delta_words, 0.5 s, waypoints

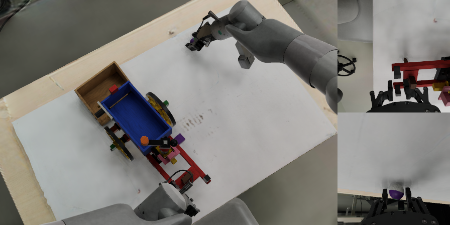R 75 1015 561, -45 86 25, -49 0 -87, 34. L 38 912 88, 21 96 17, -65 1 76, 21. Camera 1038, 0 95 31, 100 0 0

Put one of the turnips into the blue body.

R right 1 down 3 near 1 tipaway 0 close 20 L right 0 close 1
